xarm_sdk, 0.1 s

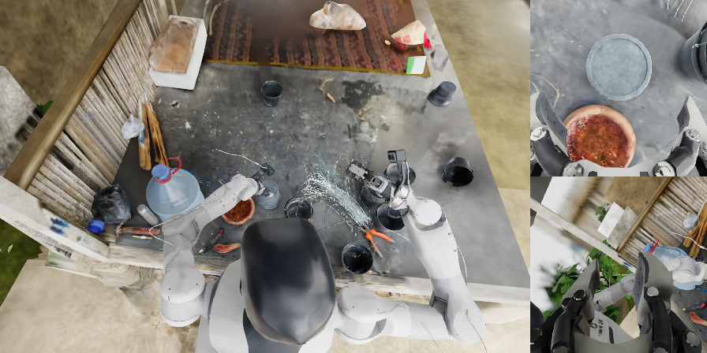R 399 -214 694, 42 89 19, 54 -8 -84, 35. L 561 56 171, 44 -38 -81, -65 -76 0, 123. Camera -42 29 1415, 47 2 -88, 9 -100 2
right.set_servo_cartesian([399.3, -213.7, 693.9, -77.5, -30.8, -31.9])
right.set_gripper_position(237)
left.set_servo_cartesian([560.7, 55.8, 170.6, 180.0, -35.9, -40.8])
left.set_gripper_position(829)

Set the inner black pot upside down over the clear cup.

finish()
